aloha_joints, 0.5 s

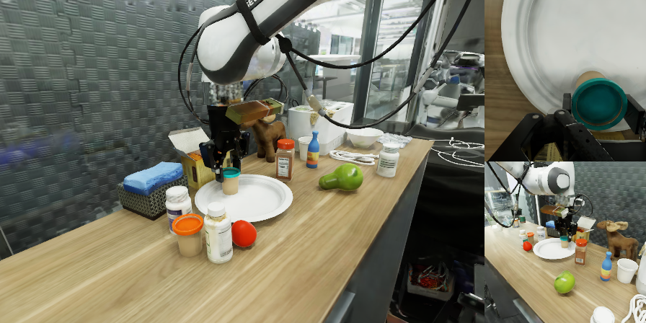R joints 2 35 3 -87 -3 121 5, 699 57 47, -2 0 -100, -1 100 0, 50. Camera 299 432 298, 64 -68 -37, -73 -68 -3
[0.035, 0.609, 0.060, -1.519, -0.058, 2.107, 0.096, 0.61]

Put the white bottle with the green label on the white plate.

[0.044, 0.536, 0.064, -1.557, -0.048, 2.080, 0.105, 0.77]
